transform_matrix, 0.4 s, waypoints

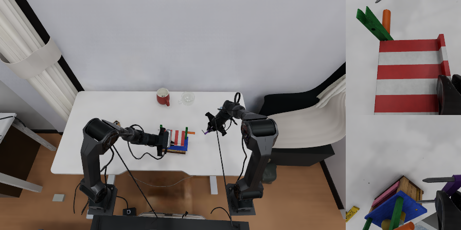R 337 -209 167, -1 29 -96, -79 -59 -17, 8. L 257 -1 156, 12 -72 -69, -96 9 -26, 5. Camera -135 -16 1090, 52 1 -85, 1 -100 -1
right matrix: 0.617 -0.787 -0.015 0.337 -0.751 -0.594 0.290 -0.209 -0.237 -0.168 -0.957 0.167; gripper: 0.008
left matrix: -0.253 -0.960 0.121 0.257 -0.691 0.092 -0.717 -0.001 0.677 -0.265 -0.687 0.156; gripper: 0.005

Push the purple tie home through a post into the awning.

right matrix: 0.836 -0.549 0.005 0.312 -0.543 -0.825 0.157 -0.199 -0.082 -0.134 -0.988 0.187; gripper: 0.000
left matrix: -0.252 -0.960 0.121 0.257 -0.691 0.091 -0.717 0.000 0.677 -0.265 -0.687 0.156; gripper: 0.000
